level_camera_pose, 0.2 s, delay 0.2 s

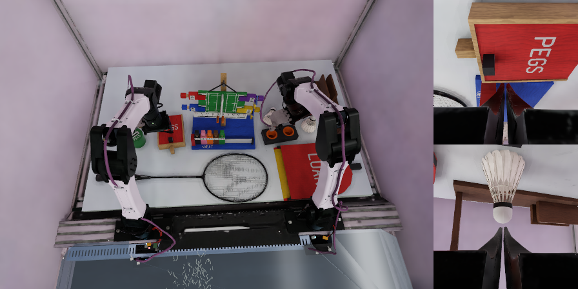R 359 876 597, 44 89 13, -31 1 95, 0. L -203 897 536, 3 100 6, -16 -5 99, 0. Camera 978, -1 88 47, 100 2 0
R590719399544589513469501595000 L449724384503600506484495599000

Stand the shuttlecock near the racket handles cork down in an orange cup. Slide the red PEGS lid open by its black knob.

L448725380500600500487500599000
